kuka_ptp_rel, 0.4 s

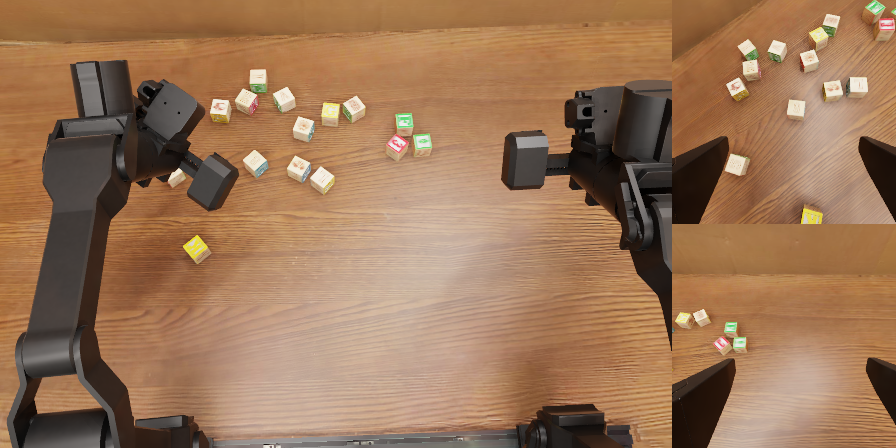R joints 1 71 74 -45 0 -1, 354 -247 297, 74 1 -67, 2 -100 0, 86. L joints 3 91 80 -46 19 37, 403 219 221, 53 -29 -80, -60 -79 -11, 84. Camera 18 39 904, 36 -1 -93, -4 -100 -1

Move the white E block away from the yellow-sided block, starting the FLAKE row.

L: PTP_REL {A1 -1.74, A2 15.69, A3 11.61, A4 3.18, A5 -1.03, A6 -4.64}
L: GRIP(71.4)
